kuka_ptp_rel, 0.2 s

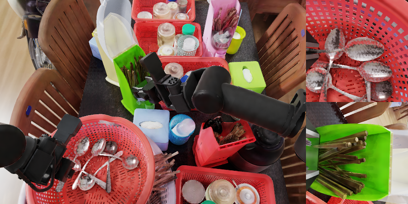R joints -49 -34 62 -92 -71 36 -27, 580 -62 186, 69 34 -63, 45 -89 1, 53. L joints -92 55 -110 -107 118 62 38, 365 235 166, 7 2 -100, -62 -78 -6, 12. Camera 142 35 880, 46 -14 -88, -30 -95 0

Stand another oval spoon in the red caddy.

R: GRIP(53.7)
L: PTP_REL {A1 -1.56, A2 0.45, A3 0.23, A4 -1.26, A5 3.27, A6 0.76, A7 2.42}
L: GRIP(0.0)
